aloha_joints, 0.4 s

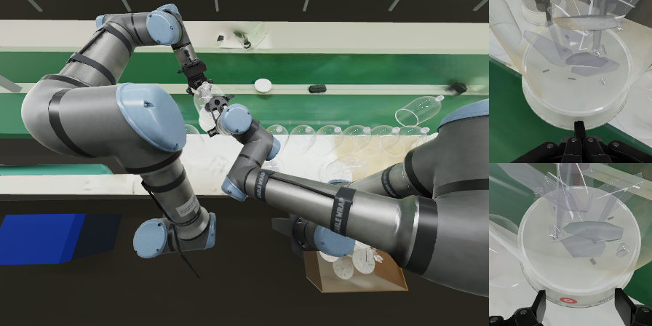R joints -27 -95 -121 -27 74 28, 443 98 172, 45 26 -85, 50 -86 1, 76. L joints -84 -120 -70 -108 78 159, 577 177 183, -45 -26 -85, -50 86 0, 0. Camera 71 -1 755, 33 0 -94, 0 -100 1
[-1.462, -2.100, -1.223, -1.894, 1.354, 2.775, 0.01, -0.476, -1.658, -2.112, -0.465, 1.285, 0.491, 0.87]

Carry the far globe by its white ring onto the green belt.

[-1.433, -2.141, -1.158, -1.924, 1.341, 2.746, 0.00, -0.533, -1.714, -2.045, -0.440, 1.340, 0.386, 0.86]
